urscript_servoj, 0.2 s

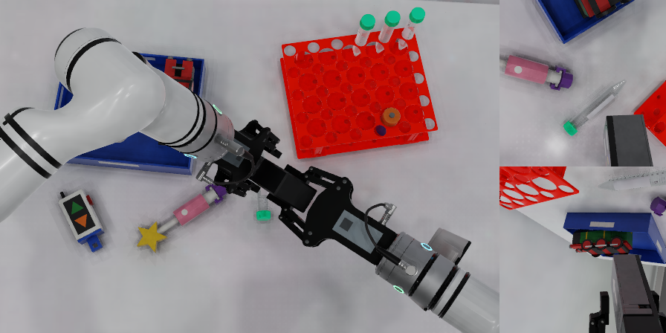R joints 56 86 -30 92 104 76 -40, 349 -13 206, 57 81 -16, -81 53 -24, 31. L joints -66 -95 -61 -63 -80 76 80, 385 16 161, 1 -40 -91, 81 -53 25, 44. Camera 172 31 932, 27 0 -96, 0 -100 0
servoj([0.9851, 1.5091, -0.5195, 1.6108, 1.8211, 1.3194, -0.6968]) # right
rq_move(130) # right
servoj([-1.1447, -1.6591, -1.0729, -1.1041, -1.4028, 1.3214, 1.4008]) # left
rq_move(78) # left

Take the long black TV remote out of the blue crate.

rq_move(255) # right
servoj([-1.1481, -1.6323, -1.0839, -1.1267, -1.4150, 1.3462, 1.3898]) # left
rq_move(75) # left
